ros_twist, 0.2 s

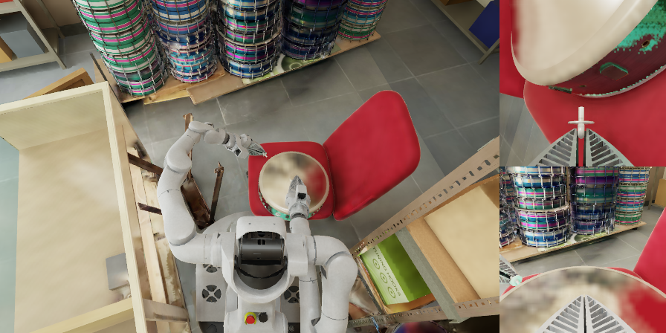R 391 -189 623, 91 -9 -41, -10 -100 0, 0. L 599 -42 509, 10 -76 -64, -43 55 -72, 6. Camera -187 45 1817, 47 -1 -88, 1 -100 2

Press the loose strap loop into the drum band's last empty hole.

right_twist: {linear: {x: 0.000, y: 0.000, z: 0.000}, angular: {x: 0.00, y: 0.00, z: 0.00}}
right_gripper: {position: 0.000}
left_twist: {linear: {x: -0.001, y: 0.000, z: 0.001}, angular: {x: 0.00, y: 0.00, z: 0.00}}
left_gripper: {position: 0.000}
